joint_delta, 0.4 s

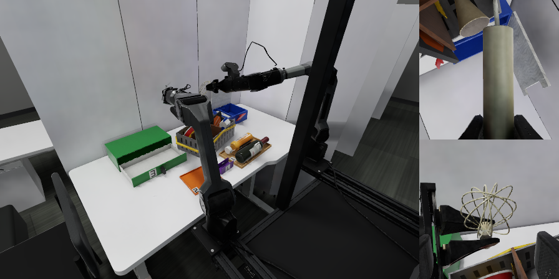R joints 60 96 -79 -77 49 104, 379 -15 346, 94 12 -31, 5 -97 -22, 65. L joints -16 118 -98 -71 49 -58, 480 10 249, 33 -84 -43, 88 12 45, 18. Camera -306 599 662, 64 -55 -54, -65 -76 0

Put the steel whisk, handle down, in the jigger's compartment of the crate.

R470527481500471496501 L500500498500500498482
